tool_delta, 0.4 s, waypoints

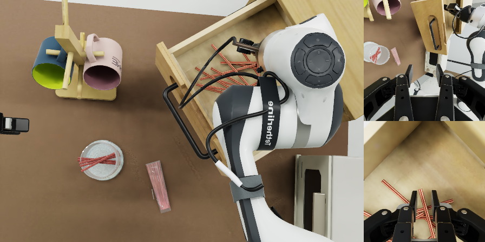R 242 764 229, 8 94 33, 97 0 -24, 22. L -213 613 48, 83 56 -1, 56 -83 2, 45. Camera 1010, 9 99 10, 100 -9 0

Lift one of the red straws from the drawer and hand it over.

R499501501500500500501 L502512515494501501501
